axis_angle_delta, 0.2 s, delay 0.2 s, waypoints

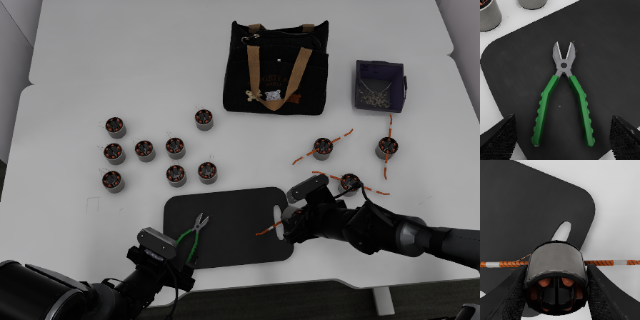R 254 -70 75, 37 39 -84, 48 -86 -19, 46. L 210 184 41, 58 -38 -72, -54 -84 0, 72. Camera -3 56 897, 44 -2 -90, -7 -100 -1

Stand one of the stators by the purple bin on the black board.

right position: 1.9 4.0 0.8; rotation: 0.32 -0.81 0.50 15.4; gripper: 0.0
left position: 0.0 0.0 0.0; rotation: -0.07 -0.69 0.72 0.9; gripper: 7.2
